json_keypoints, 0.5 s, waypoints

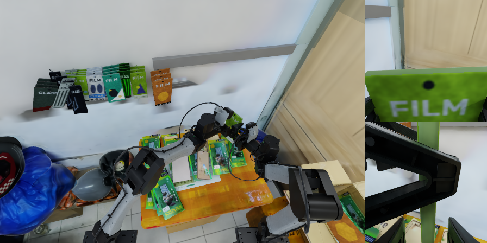R 421 -241 182, 85 51 -10, 52 -86 -1, 41. L 446 -225 240, 50 -86 -3, -86 -50 9, 88. Camera -84 39 869, 63 -3 -77, -2 -100 2
{"right": {"points": [318.7, -302.7, 193.8, 405.1, -214.8, 182.3, 436.7, -267.2, 181.8]}, "left": {"points": [386.1, -121.3, 243.9, 399.9, -252.2, 245.4, 492.9, -197.8, 235.6]}}

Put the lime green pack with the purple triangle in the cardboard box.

{"right": {"points": [321.3, -299.9, 192.6, 415.2, -223.6, 180.6, 434.5, -257.4, 180.0]}, "left": {"points": [386.1, -121.3, 243.9, 402.3, -250.8, 245.1, 490.5, -199.2, 235.8]}}
